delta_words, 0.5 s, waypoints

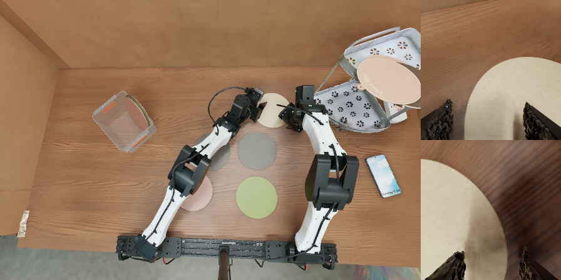R 261 924 346, -5 95 30, 72 24 -65, 42. L 150 924 429, 64 44 62, 74 -17 -65, 54. Camera 945, -6 96 27, 100 6 0

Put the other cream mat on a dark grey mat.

R left 6 down 7 away 4 tipaway 0 close 1 L right 5 down 21 near 5 tipaway 0 close 1
